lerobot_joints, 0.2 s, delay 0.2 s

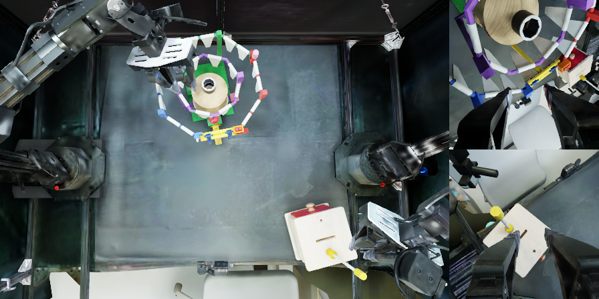R joints 33 -46 33 16 62 -23, -186 -286 311, -56 39 -73, 57 82 0, 28. L joints 40 7 -10 -30 86 -40, 173 82 280, -32 -42 -85, -12 -87 48, 37. Camera -20 6 857, 9 -2 -100, -1 -100 2
{"right_j1.pos": 33.2, "right_j2.pos": -46.0, "right_j3.pos": 32.8, "right_j4.pos": 16.4, "right_j5.pos": 62.1, "right_j6.pos": -23.1, "right_grip.pos": 45, "left_j1.pos": 40.1, "left_j2.pos": 6.5, "left_j3.pos": -10.2, "left_j4.pos": -30.4, "left_j5.pos": 85.6, "left_j6.pos": -39.5, "left_grip.pos": 61}

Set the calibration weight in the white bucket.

{"right_j1.pos": 37.8, "right_j2.pos": -46.3, "right_j3.pos": 33.8, "right_j4.pos": 18.2, "right_j5.pos": 61.2, "right_j6.pos": -25.1, "right_grip.pos": 46, "left_j1.pos": 42.6, "left_j2.pos": 4.7, "left_j3.pos": -8.0, "left_j4.pos": -33.2, "left_j5.pos": 85.9, "left_j6.pos": -43.2, "left_grip.pos": 62}
